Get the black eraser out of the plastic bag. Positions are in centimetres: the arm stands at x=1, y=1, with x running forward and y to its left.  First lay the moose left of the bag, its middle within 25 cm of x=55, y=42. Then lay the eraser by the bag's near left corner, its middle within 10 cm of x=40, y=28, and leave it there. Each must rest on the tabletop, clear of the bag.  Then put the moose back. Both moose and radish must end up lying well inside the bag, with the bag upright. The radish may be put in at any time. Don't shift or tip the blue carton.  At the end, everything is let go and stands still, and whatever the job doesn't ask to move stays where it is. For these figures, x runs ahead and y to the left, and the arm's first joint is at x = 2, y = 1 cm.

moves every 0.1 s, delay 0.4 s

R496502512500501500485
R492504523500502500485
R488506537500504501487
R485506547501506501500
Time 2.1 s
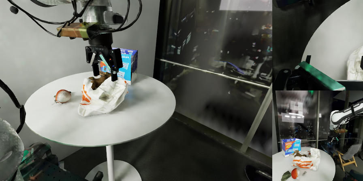C526 R475553370507600498421507561088e414471268

R485506552501506502500
R485506554501507502500
R485505555500507503500
R485505556500507503500
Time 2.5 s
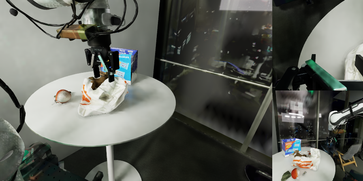C526 R472555376508600498422507562072e415469272

R489503544500506503500
R489503544501506502500
R488503546501506502500
R485504551501507502500
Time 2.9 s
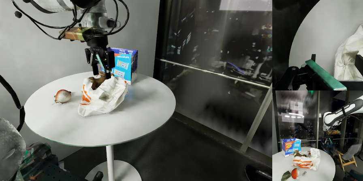C526 R468557388507600498425507565072e419467281

R487503542501505502500
R487504544501506503500
R488504546501506503500
R486504551501507503500
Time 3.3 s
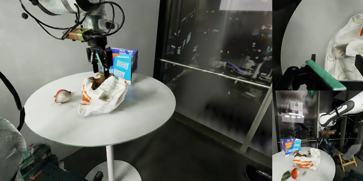C526 R465559399506600498427506568072e423465291

R488503542501506503500
R487504544501506502500
R487504546501506502500
R486504551501506502500
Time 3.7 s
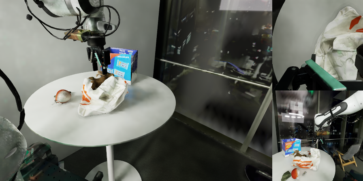C526 R461561410505600498430505571072e427465300

R489503542501505501500
R490504544500505501500
R491505546500506500500
R489505550500506500500
